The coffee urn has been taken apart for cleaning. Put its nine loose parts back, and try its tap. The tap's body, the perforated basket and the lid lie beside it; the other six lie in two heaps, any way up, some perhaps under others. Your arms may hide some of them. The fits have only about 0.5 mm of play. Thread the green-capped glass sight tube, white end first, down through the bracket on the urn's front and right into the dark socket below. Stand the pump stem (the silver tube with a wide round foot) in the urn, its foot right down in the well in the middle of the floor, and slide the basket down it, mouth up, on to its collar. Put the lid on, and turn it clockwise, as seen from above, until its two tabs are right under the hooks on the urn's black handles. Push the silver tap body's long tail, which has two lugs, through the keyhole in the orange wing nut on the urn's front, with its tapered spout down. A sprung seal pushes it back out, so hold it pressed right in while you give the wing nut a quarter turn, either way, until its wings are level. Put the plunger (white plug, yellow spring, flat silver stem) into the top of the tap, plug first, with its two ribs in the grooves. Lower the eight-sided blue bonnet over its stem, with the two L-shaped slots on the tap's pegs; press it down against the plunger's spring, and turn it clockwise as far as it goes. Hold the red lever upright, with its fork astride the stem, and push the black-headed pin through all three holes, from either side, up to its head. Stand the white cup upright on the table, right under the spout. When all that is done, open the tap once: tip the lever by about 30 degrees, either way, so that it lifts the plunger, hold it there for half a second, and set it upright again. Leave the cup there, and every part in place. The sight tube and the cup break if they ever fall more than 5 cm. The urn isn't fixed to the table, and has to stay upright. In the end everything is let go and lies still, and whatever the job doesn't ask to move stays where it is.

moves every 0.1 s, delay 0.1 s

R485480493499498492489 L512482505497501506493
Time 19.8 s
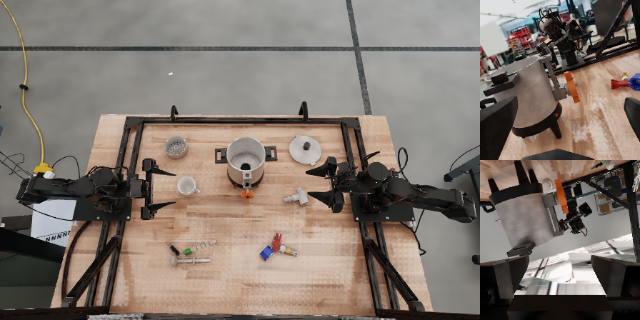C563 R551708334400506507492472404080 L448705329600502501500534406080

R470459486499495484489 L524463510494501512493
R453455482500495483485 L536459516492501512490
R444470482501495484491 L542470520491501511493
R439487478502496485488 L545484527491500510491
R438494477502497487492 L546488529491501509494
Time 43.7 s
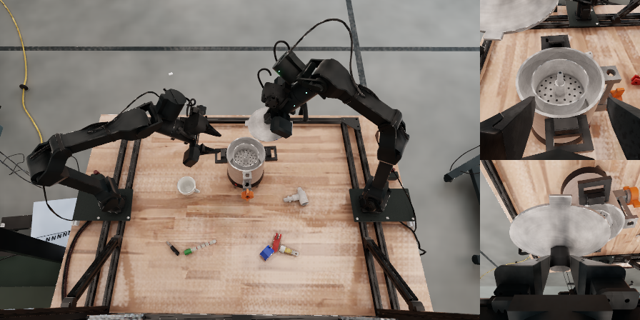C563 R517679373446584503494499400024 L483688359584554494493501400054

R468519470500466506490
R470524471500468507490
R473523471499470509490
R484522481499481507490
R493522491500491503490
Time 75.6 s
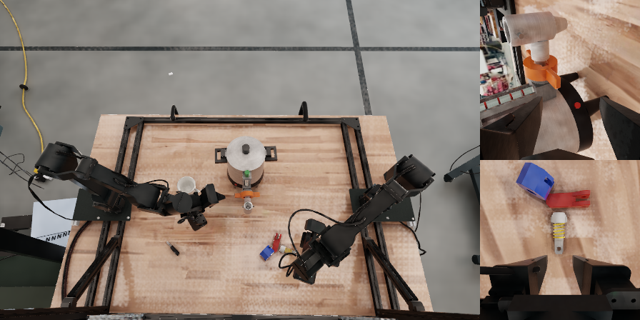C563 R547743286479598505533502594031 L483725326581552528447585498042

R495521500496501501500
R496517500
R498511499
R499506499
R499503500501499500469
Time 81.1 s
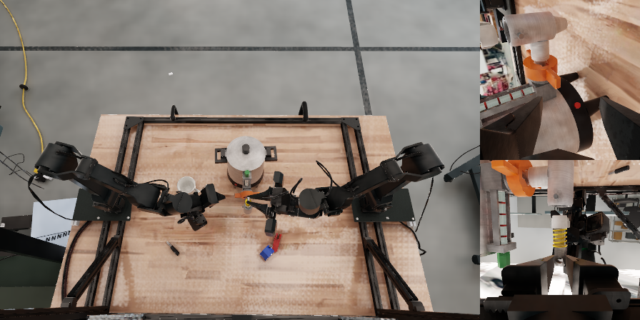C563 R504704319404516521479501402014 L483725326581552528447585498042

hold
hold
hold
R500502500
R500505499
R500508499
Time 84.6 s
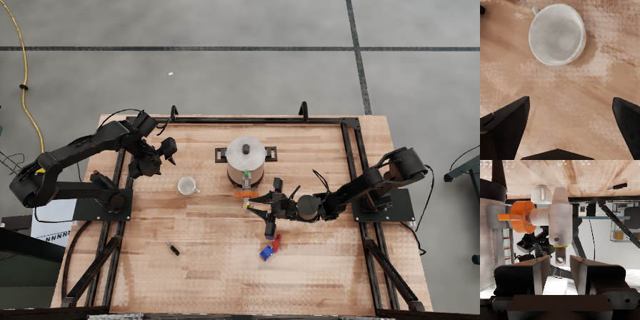C563 R505715318404516521479500402024 L433728356546588485418536456063

R539496492 L507509492470487490506
R527498495 L516515494470487491508
R508499499 L519518496469486492505
L518518497469486493508
L516517496469486493506
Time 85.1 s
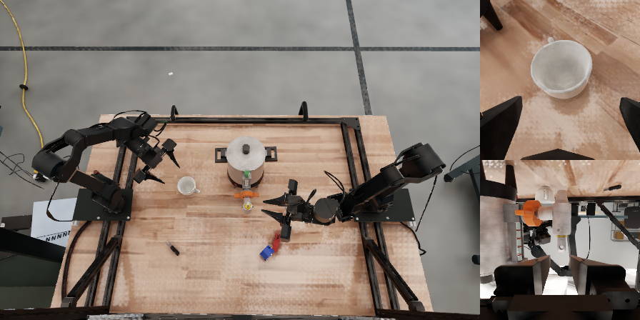C563 R516714317404516522478501402024 L437735352564564457436514424074

L509509498482492496500
L502503499494497498500
L500500501
hold
hold
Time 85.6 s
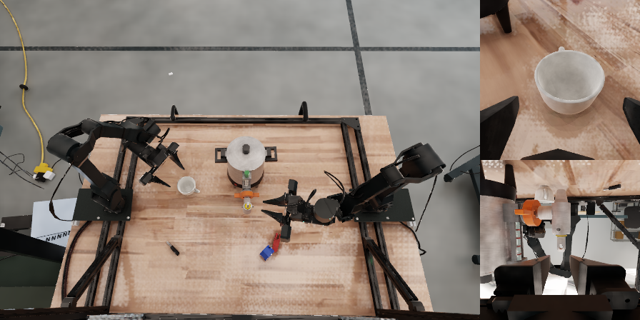C563 R515714317404516522478501402024 L440738351572551452445499417078

hold
L507504495
L513508491
L517509488499501500500
L516509489
L514508490
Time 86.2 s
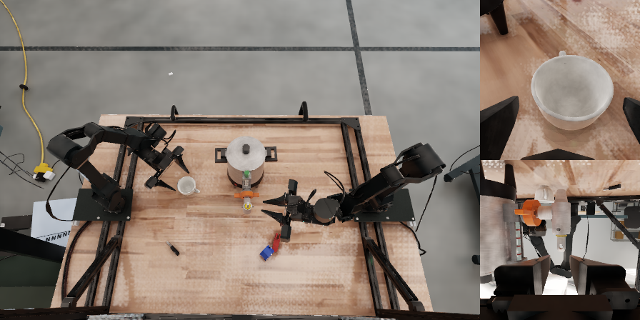C563 R515714317404516522478501402024 L445741348572551452444500417078

L512508492
L508505494
L505503497
L502502499500500499460
L500502500499500500460
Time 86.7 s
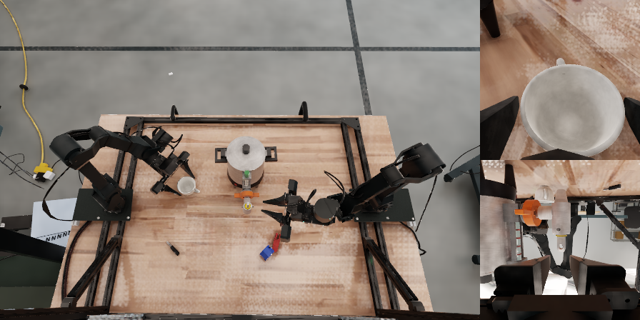C563 R515714317404516522478500402024 L450744345572550452444500417073

L500500500500500500460
L500500500500500500460
L500501500500500500460
L500497500
L500493500
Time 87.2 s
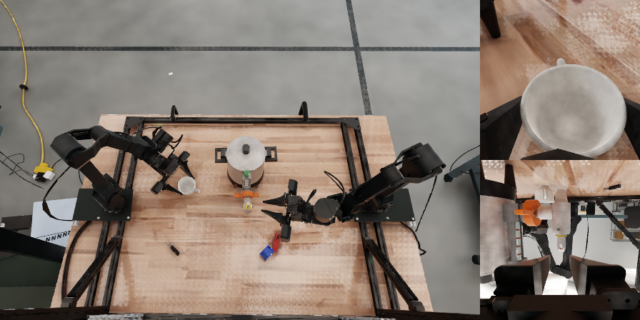C563 R515714317404516522478500402024 L450744345572550452444500417068

L497488502
L494485504
L496490503
L500496501
L501498501
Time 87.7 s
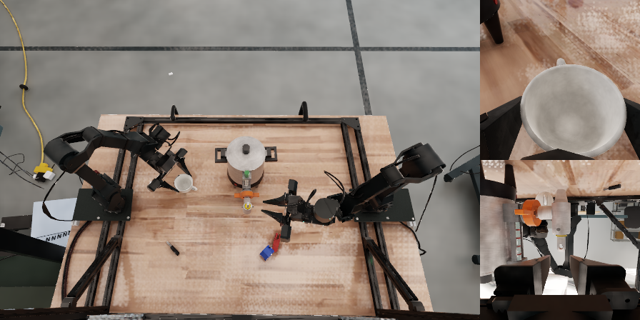C563 R515714317404516522478500402024 L448740346571550451444499417068

hold
hold
hold
hold
R492503490510497492500 L510498499502497514490
R484505480521494484500 L519496498505495527490
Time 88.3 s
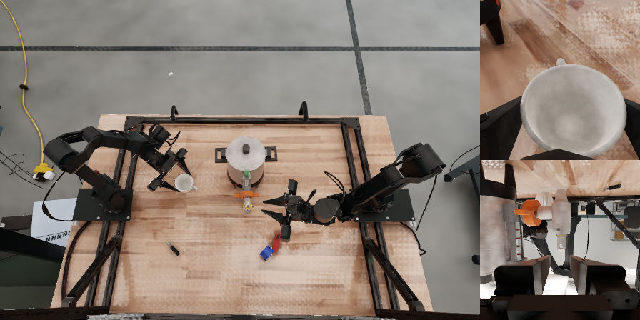C563 R515713316404517521479502402024 L449739346570552452444499417068

R485504476527491481505 L528487497509487529490
R490501478527490482505 L530480496513481525490
R494500480527489482505 L535479492515474518490
R497500481527489482500 L539481490517471512490
R499501482526488482500 L540491486516470503490
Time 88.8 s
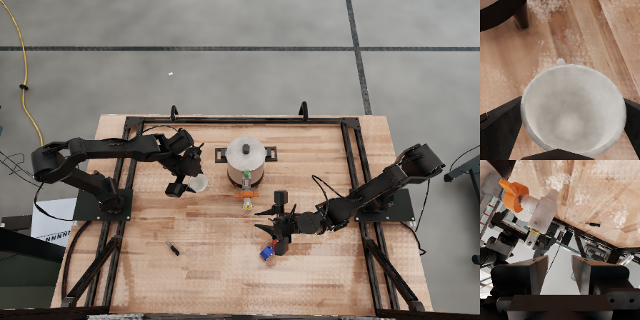C563 R509715305409539517504547412030 L463732343551585484473498404068

R499502482526488483500 L542498485515468496490
R501504483527487483505 L539513478511469488490
R503503484526486483505 L538520473508471482490
R504505485526486483505 L525524468503474477490
R506506485526486483500 L515520465499477473490
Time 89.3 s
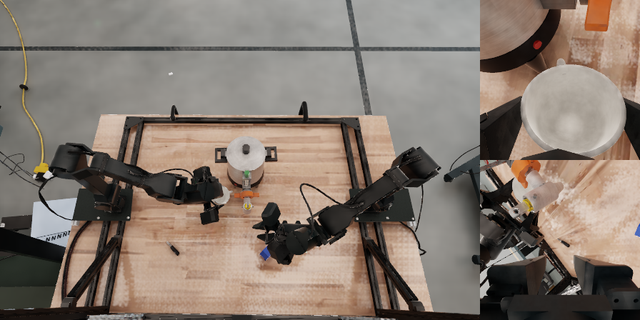C563 R510716296420557518540573445035 L482737332560574530524519405068

R507508486526485483500 L506514466495481472490
R507509487526484483500 L504510469494484473490
R508513487525484483500 L518505484496491484490
R509514487525484483500 L534500497499497494490
R510518488524483483506 L541497503
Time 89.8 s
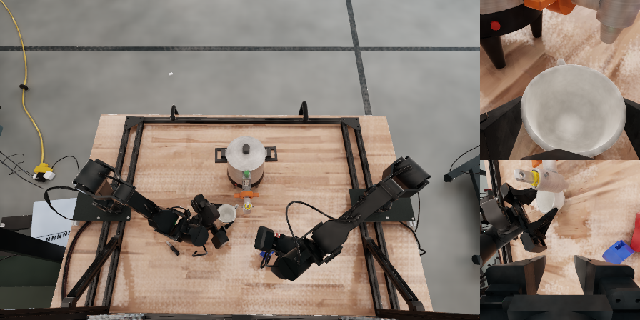C563 R513721289433570525571570494037 L489742319574550545552499415068

R510520489524482483506 L539498502
R511522490524482483506 L530498502
R512523490523482482500 L522499502
R512523492523481482500 L512503501
R513523492522481482500 L506505500
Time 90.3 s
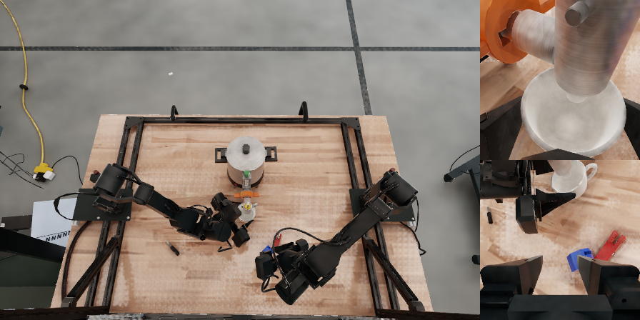C563 R519732284447577536583539541044 L505742320574550544552499415068

R513521492522481482505 L501504500
R514520493522481481505
R508511497513488489500
R502504499504496496500
hold
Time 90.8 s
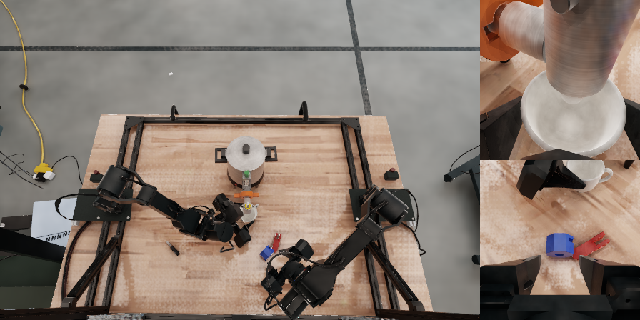C563 R525740281456577545572500569049 L505743320574550544552499414068

hold
hold
hold
R497507504 L500500500500500500514
R492513508 L500501500500500500512
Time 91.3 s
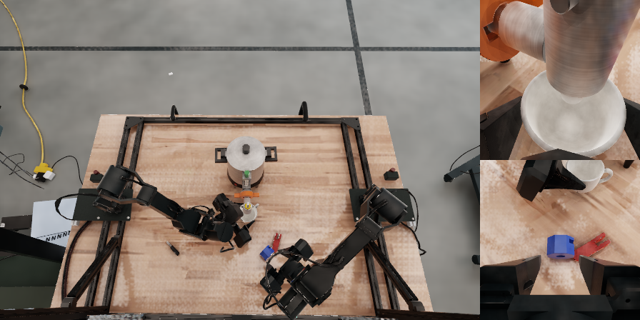C563 R525740282456577545573501569049 L505743320574550544552499414068

R490517510501500501500 L500501500500500500511
R490518510
R492516509
R492513508
R495508505
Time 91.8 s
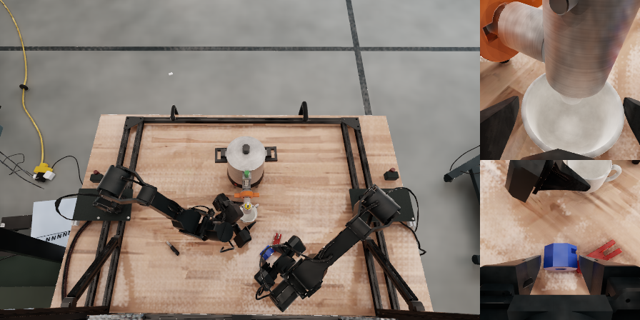C563 R520748286455577546573501569049 L506743320574550544552499414078

R497505503 L499501500
R499503502500500500460
R500501501500500500460
R500500500500500500460
R500500500501500500460
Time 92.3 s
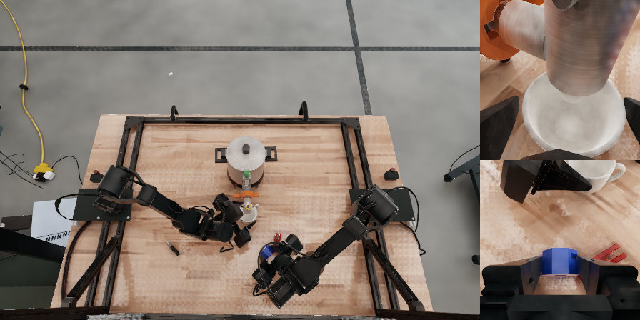C563 R519750287455577546573502569042 L505743320574550544552499414078

R501501500501500499460
L499500499
R501493501 L495498498
R501484500 L492495495
R502470498 L484491491
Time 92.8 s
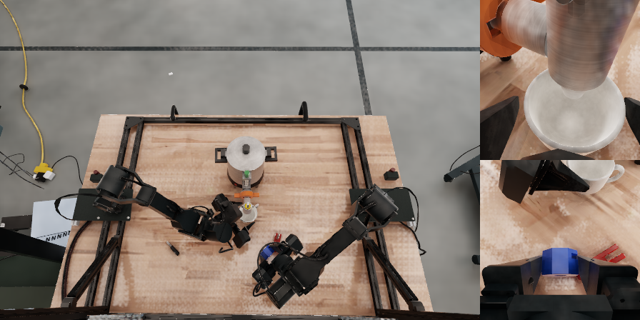C563 R519748287456577546573501569042 L504743319574550544552499414078

R504460497 L477486487
R503473498 L473483483
R501491499 L471482483
L482489490
L494496497
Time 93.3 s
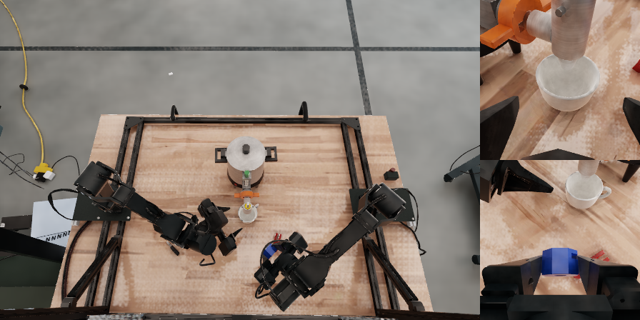C563 R520737286456577546572500569042 L493736312575550544551499414078

hold
hold
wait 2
R502504497488506497490 L493476494497508499500
R503508495476511494490 L486452489494516498500
R503507490469514493490 L490464491496512498500
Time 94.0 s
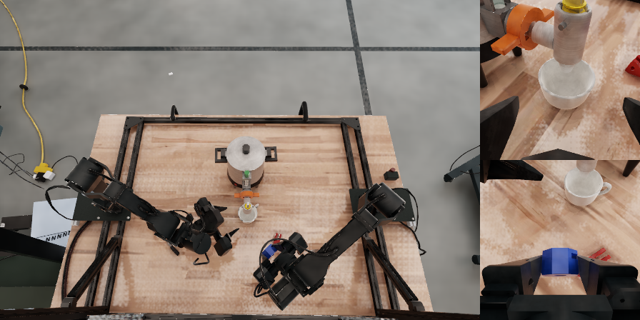C563 R521738286460582541576505565042 L491729311578550538546496411078

R502504487470513492490 L496489497499504499500
R502502486470513492490 L499502501
R502502485470513492490
R501502484470513492490
R500502483470512491490
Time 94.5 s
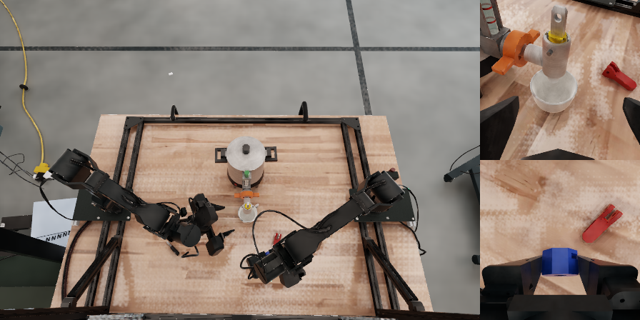C563 R522740280478597501591521535042 L489723309581550531539494408078

R500502483469511491490
R499502484469511491490
R499504485470511490490
R498505486470510490490
R500503489470508490490
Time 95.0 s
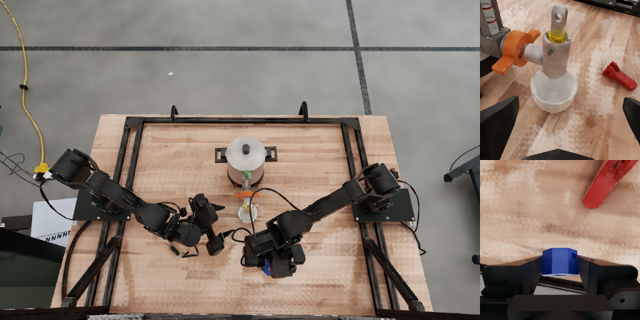C563 R521742272487588455599515503042 L489723309581550531539494408078

R502500492469507490490
R502508496476505492490
R501518498483502494490
R501520499492500497490
R501518499
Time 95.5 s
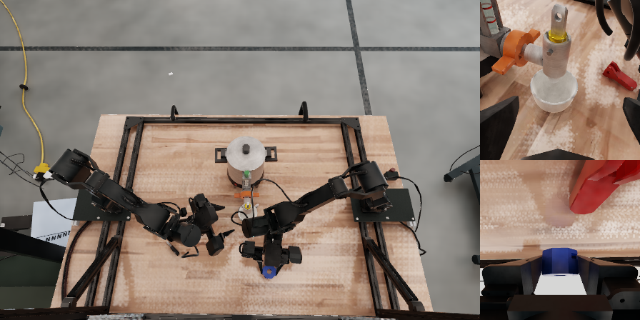C563 R521746269491565425599500488042 L489723309581550531539494408078

R500513500
R500510499
R500504500
hold
hold
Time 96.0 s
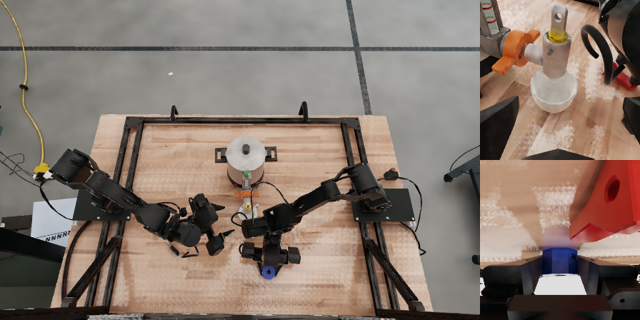C563 R521751269492564424599499488042 L489723309581550531539494408078

hold
R500500500500500501514 L503480504502506502488
R500500500500500501514 L506460508503511504488
R500500500500500500513 L504450511504514504480
R500499500 L500452511504514503486
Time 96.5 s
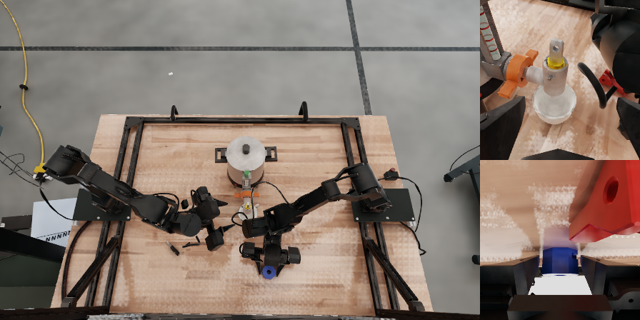C563 R521751269491564424599500488053 L491713311582552525531497405066

R500492503 L498472507503508502492
R501487507 L499490501501503501500
R502473510503504498500
R502461512506507495500
R501461503512515491500
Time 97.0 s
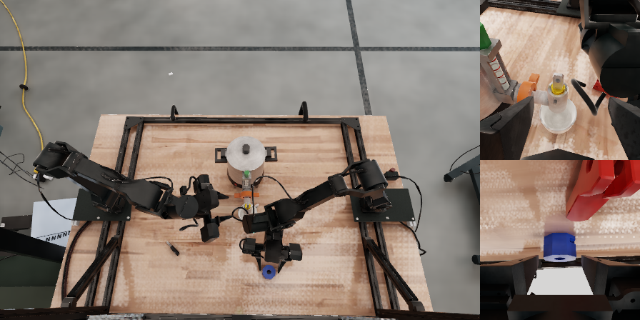C563 R522743271490566425599498485055 L491704313582554518521500402055

R502467494517521488500
R504467491517528490500
R505464494515531493500
R505471496512532498500
R504479497510534501500
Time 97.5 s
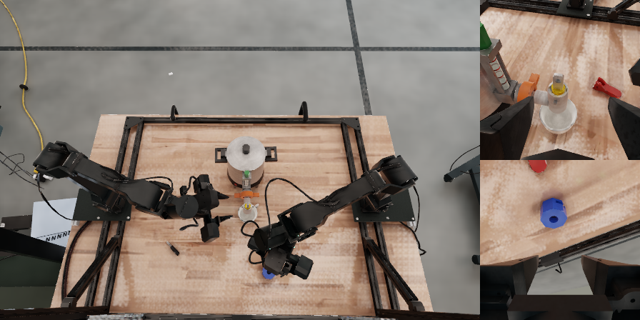C563 R523726269476585454583494445055 L491704313582554518521500402055

R503494497507535504500
R501504498504535506500
R500519497502534508505
R499528496500534510505
R503535498496532513505
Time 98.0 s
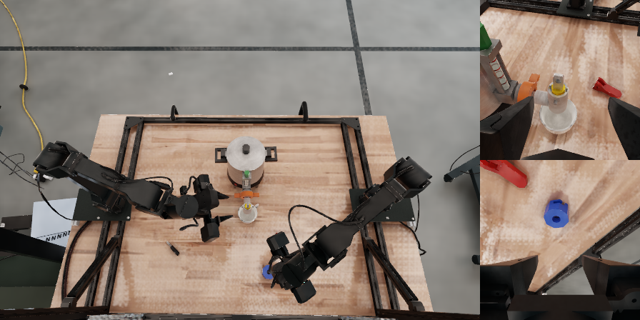C563 R524727268449585487539509408058 L491704313582554518521500402055

R508535500493530516500
R512529504490528518500
R515524506488527520500
R510514505492516512500
R503504502497505504500
